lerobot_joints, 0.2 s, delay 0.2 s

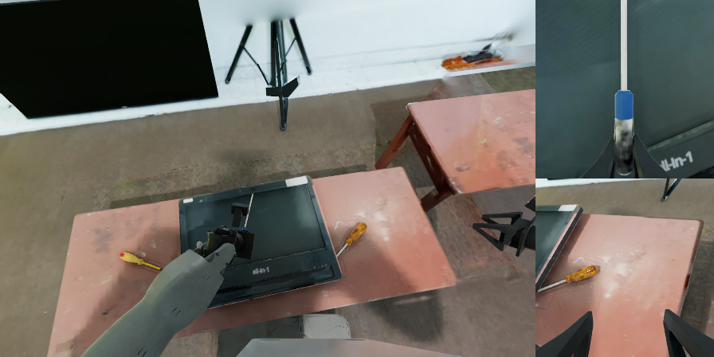R joints 33 -39 -26 95 -28 -26 57, 390 -503 229, 57 58 -58, 50 -81 -32, 55. L joints -12 34 -30 -116 71 54 -51, 367 141 133, 32 -12 -94, -19 -98 6, 13. Torso joints -363. Base. Camera 162 62 898, 47 0 -88, 0 -100 0
{"right_j1.pos": 32.6, "right_j2.pos": -39.4, "right_j3.pos": -26.2, "right_j4.pos": 95.0, "right_j5.pos": -27.8, "right_j6.pos": -25.9, "right_j7.pos": 57.4, "right_grip.pos": 61, "left_j1.pos": -11.7, "left_j2.pos": 33.8, "left_j3.pos": -30.3, "left_j4.pos": -115.7, "left_j5.pos": 71.4, "left_j6.pos": 54.0, "left_j7.pos": -50.8, "left_grip.pos": 15, "t1.pos": -363.0, "forward.pos": 0.0, "left.pos": 0.0, "turn_left.pos": 0.0}

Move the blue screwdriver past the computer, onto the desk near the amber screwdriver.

{"right_j1.pos": 32.6, "right_j2.pos": -39.4, "right_j3.pos": -26.2, "right_j4.pos": 95.0, "right_j5.pos": -27.8, "right_j6.pos": -25.9, "right_j7.pos": 57.4, "right_grip.pos": 61, "left_j1.pos": 0.3, "left_j2.pos": 34.0, "left_j3.pos": -41.8, "left_j4.pos": -110.9, "left_j5.pos": 74.8, "left_j6.pos": 53.7, "left_j7.pos": -49.7, "left_grip.pos": 0, "t1.pos": -363.0, "forward.pos": -0.1, "left.pos": 0.2, "turn_left.pos": 0.0}
